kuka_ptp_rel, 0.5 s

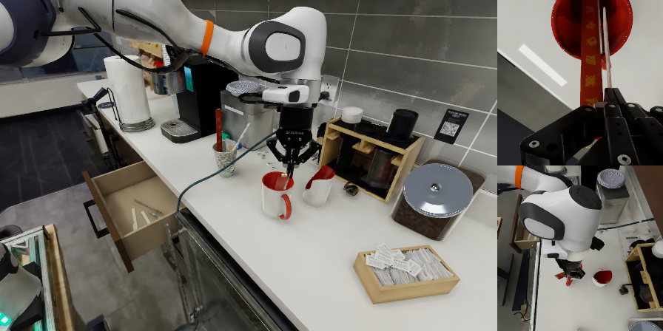R joints -9 31 -13 -76 -6 102 113, 633 -262 377, -19 -16 -97, 74 -67 -4, 2. Camera 245 -581 722, 52 65 -55, 78 -62 1

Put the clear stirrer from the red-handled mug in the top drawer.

PTP_REL {A1 -1.30, A2 -1.61, A3 -0.77, A4 5.40, A5 0.14, A6 -6.25, A7 -3.03}
GRIP(0.2)
